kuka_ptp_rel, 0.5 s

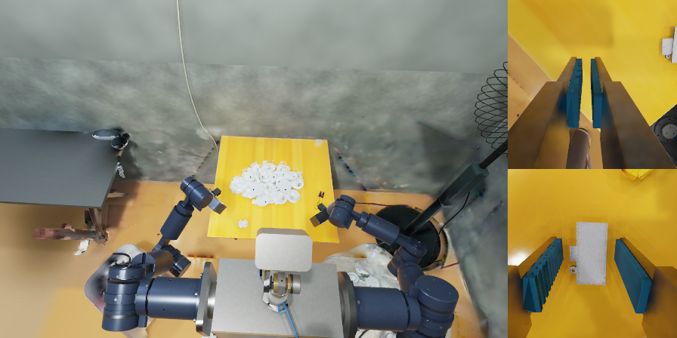R joints 144 -75 18 85 48 -81 -150, 455 -231 14, 20 14 -97, 56 -83 0, 37. L joints -113 -95 124 -108 -12 110 0, 470 242 97, 26 -22 -94, -66 -75 0, 6. Camera -151 49 1312, 56 3 -83, 5 -100 0

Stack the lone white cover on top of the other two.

R: PTP_REL {A1 0.19, A2 0.02, A3 0.08, A4 0.05, A5 -0.03, A6 -0.03, A7 0.03}
R: GRIP(13.8)
L: GRIP(6.6)
